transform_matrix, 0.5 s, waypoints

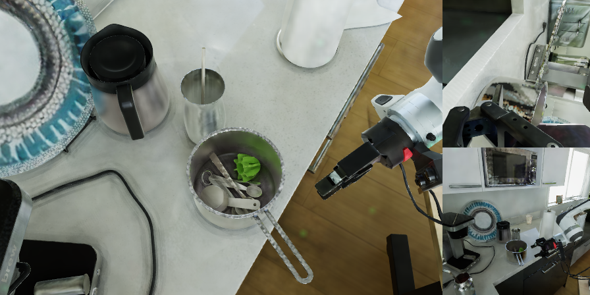R 480 -52 119, 75 56 -35, 24 25 94, 86. Camera 626 188 745, 3 -45 -89, -100 -7 0
matrix: -0.611 0.241 0.754 0.480 0.789 0.255 0.558 -0.052 -0.057 0.936 -0.346 0.119; gripper: 0.086

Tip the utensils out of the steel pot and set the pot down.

matrix: -0.426 0.084 0.901 0.514 0.890 -0.139 0.434 -0.024 0.162 0.987 -0.016 0.104
